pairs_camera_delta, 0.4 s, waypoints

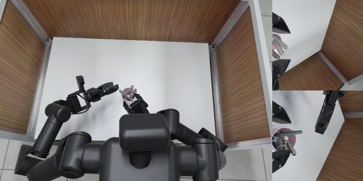R -29 43 1124, -44 -50 75, 80 -59 8, 61. L -120 -29 1147, 80 -39 45, 56 24 -79, 60. Camera 1267, 0 -31 -95

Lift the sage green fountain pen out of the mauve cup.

L: position x=-4 y=+15 z=+12 rotation rx=-5.7 ry=-19.5 rz=+15.8 grip=+1
